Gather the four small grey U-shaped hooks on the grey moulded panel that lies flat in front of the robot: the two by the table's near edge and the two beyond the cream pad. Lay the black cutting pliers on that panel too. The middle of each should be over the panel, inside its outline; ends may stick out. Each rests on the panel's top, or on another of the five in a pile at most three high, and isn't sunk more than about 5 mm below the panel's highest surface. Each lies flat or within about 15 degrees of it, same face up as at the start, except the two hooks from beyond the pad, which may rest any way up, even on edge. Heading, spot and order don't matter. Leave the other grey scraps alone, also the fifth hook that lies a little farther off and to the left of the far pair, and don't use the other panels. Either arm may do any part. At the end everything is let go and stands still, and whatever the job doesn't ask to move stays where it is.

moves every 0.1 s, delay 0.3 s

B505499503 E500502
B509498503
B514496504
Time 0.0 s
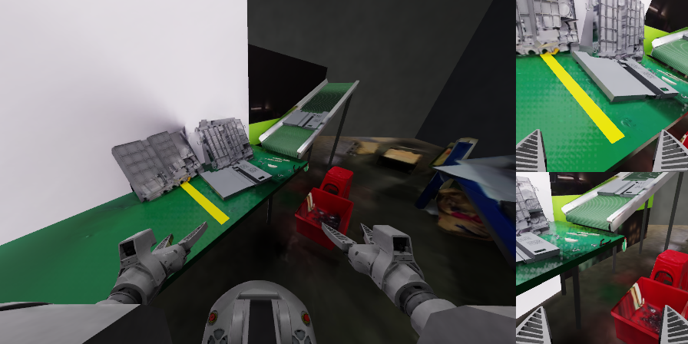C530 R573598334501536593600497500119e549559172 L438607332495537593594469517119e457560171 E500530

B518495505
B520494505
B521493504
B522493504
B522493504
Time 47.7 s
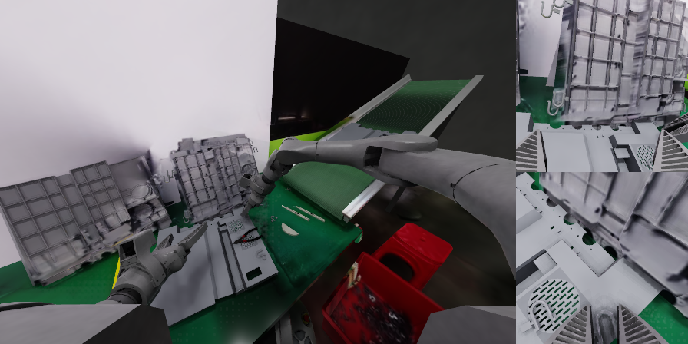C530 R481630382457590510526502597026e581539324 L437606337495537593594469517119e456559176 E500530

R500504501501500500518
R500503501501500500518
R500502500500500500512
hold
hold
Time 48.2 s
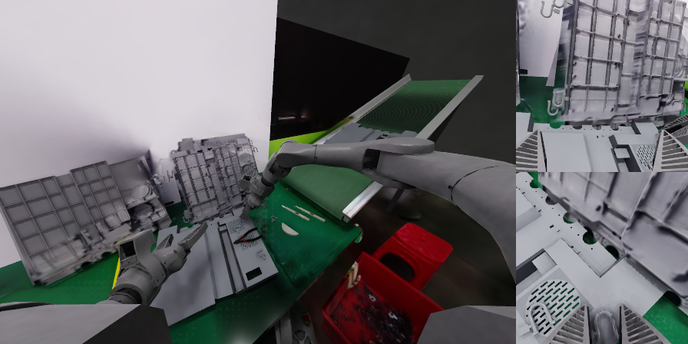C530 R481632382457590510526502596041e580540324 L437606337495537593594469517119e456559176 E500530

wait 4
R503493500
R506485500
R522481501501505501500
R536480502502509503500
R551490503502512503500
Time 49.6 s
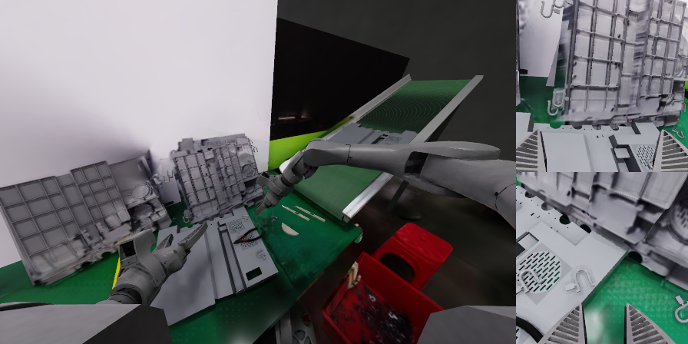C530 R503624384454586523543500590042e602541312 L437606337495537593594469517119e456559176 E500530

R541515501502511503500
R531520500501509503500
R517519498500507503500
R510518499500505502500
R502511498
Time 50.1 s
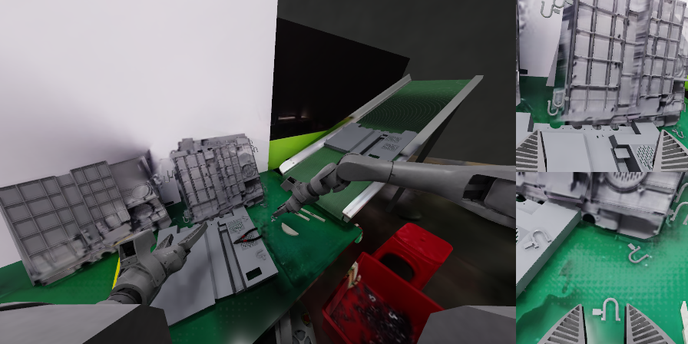C530 R525630384454583533559501581042e617545297 L437606337495537593594469517119e456559176 E500530

R501505498
hold
hold
hold
hold
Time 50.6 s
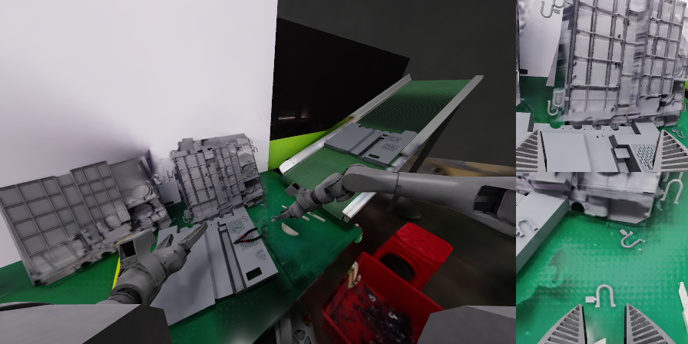C530 R528635384454582535562502578042e619548294 L437606337495537593594469517119e456559176 E500530

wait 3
R491504507500499500500
R485508512500497500500
R484508513500497500500
R486506511500498500500
R491503508
R493504506
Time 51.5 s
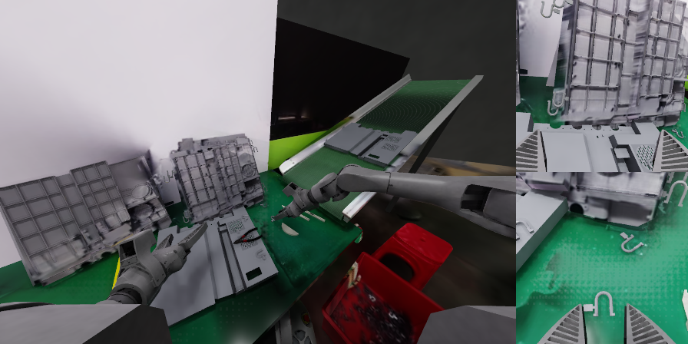C530 R524637387454582534561502579042e616549297 L437606337495537593594469517119e456559176 E500530

R494505505
R494506504
R496506504
R497504504
R499504502
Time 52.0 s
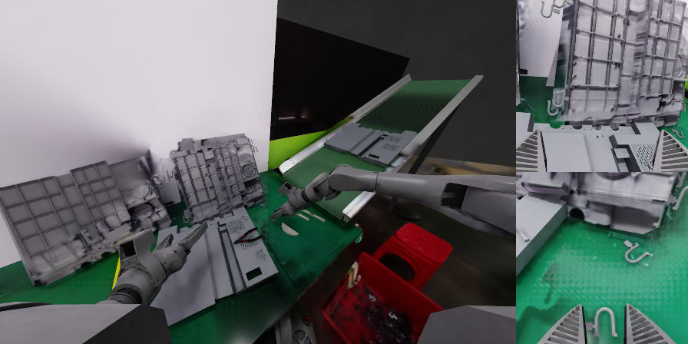C530 R520640390453582533560502580042e612551300 L437606337495537593594469517119e456559176 E500530

R500505501
R501505501
R500503501
R500502500500499500495
R500502500500499500495
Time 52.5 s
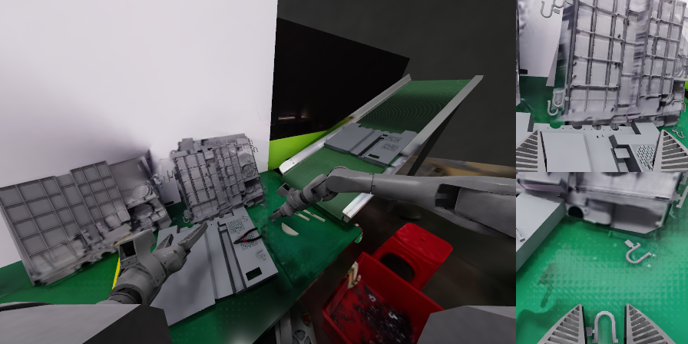C530 R519642391453582533560502580042e611552301 L437606337495537593594469517119e456559176 E500530

R501501501500500499493
R501501501500500499493
R501501500500500500493
R501500500500500500493
R501500501500500500493
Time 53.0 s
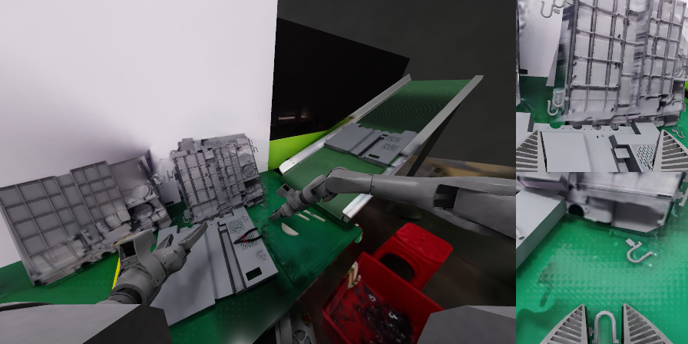C530 R519642390453582533560501580033e611552301 L437606337495537593594469517119e456559176 E500530

R500500500500500500493
R500500500500500500493
R500500500500500500495
R499493500500500500495
R499487500500500500507
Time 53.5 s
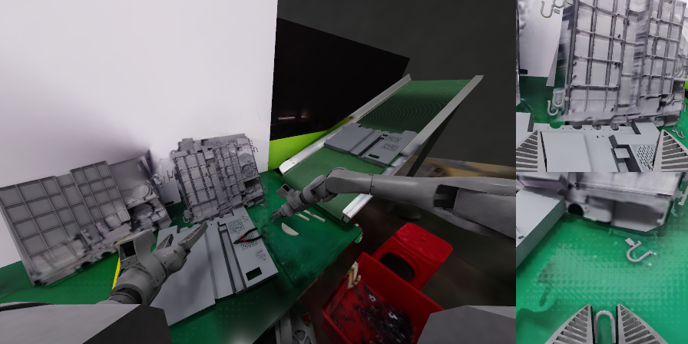C530 R519642391453582533560501580024e611552301 L437606337495537593594469517119e456559176 E500530

R493476497
R488468496501502500500
R477466489501504500500
R469468483501505500500
R460475476500504500500
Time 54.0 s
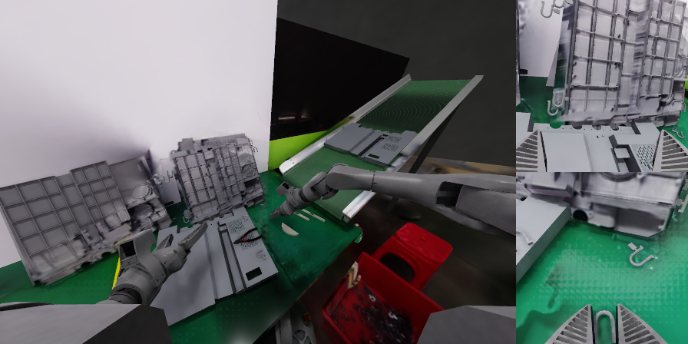C530 R517636389454582533561502580024e610551302 L437606337495537593594469517119e456559176 E500530

R456482474500504500500e481514511
R456491475500504501500e477520509
R457502470499503501500
R465506476499502501500
R470508482500502501500
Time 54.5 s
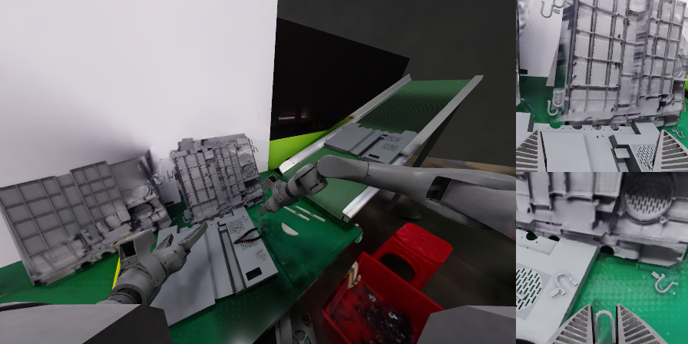C530 R500625379458582539568500573024e605552306 L437606337495537593594469517119e456559176 E500530

R481512488
R487512491
R495510496
R499509499
R500506500
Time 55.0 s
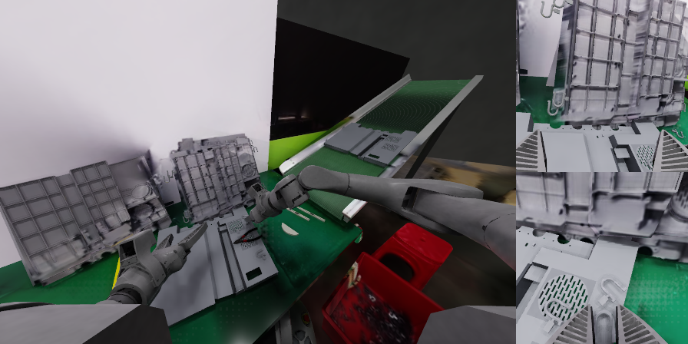C530 R488629372459582540570501571024e598559308 L437606337495537593594469517119e456559176 E500530

R500505500
R500503500500500500518
R499502500500500500518
R499501500500500500512
hold
